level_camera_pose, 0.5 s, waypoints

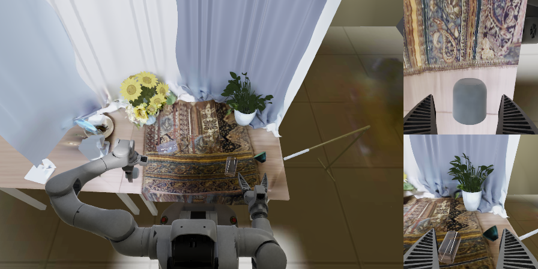R 247 1133 486, 4 36 93, 100 -1 -3, 119. L -404 1306 588, -15 99 8, -4 7 -100, 119. Camera 1365, 0 84 54, 100 0 0
R562783372504536593600499497119 L399827397485599508496507400119

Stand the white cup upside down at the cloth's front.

L399832396485599507495506400120
